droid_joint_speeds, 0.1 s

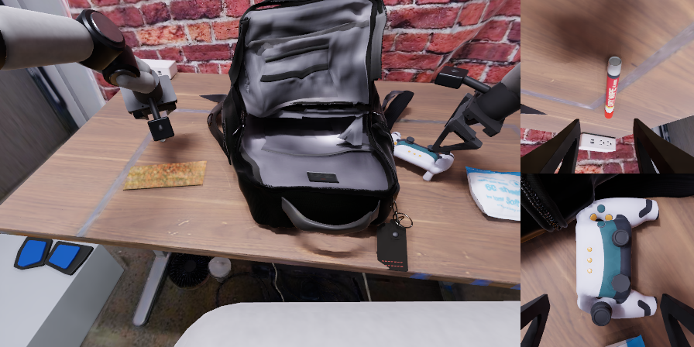R joints -67 77 -61 -102 42 40 -47, 501 -331 107, 29 28 -92, 76 -65 4, 89. L joints -85 47 -84 -70 -46 -28 -39, 610 313 99, 48 19 -86, -42 91 -3, 44. Torso joints 585. Base. Camera 64 61 440, 70 0 -71, 0 -100 0

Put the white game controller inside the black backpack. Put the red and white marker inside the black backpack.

[0.00, -0.05, 0.01, 0.01, 0.00, 0.00, 0.00, 0.00, 0.01, 0.01, -0.06, -0.04, -0.06, 0.12, 0.00, 0.50, 0.000, 0.000, 0.000, 0.00]
